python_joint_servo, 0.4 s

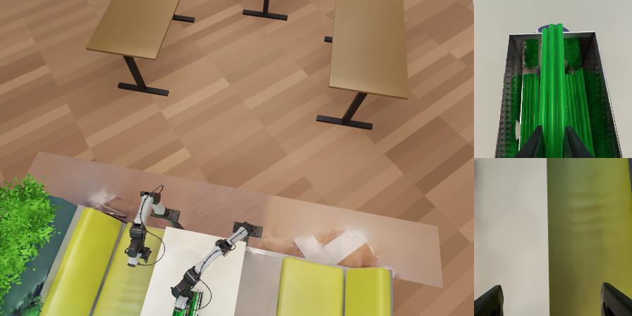R joints 5 84 95 -67 2 4, 356 -289 569, 57 0 -82, 0 -100 0, 68. L joints -34 143 152 -56 -24 -23, 551 19 489, 74 -2 -67, -2 -100 0, 16. Camera 407 311 2421, -41 -8 -91, -19 98 0
right.servo_j([0.079, 1.460, 1.666, -1.173, 0.042, 0.069])
right.gripper.move(0.068)
left.servo_j([-0.591, 2.491, 2.652, -0.978, -0.415, -0.410])
left.gripper.move(0.016)

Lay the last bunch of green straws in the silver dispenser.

left.servo_j([-0.552, 2.584, 2.623, -0.834, -0.272, -0.495])
left.gripper.move(0.015)
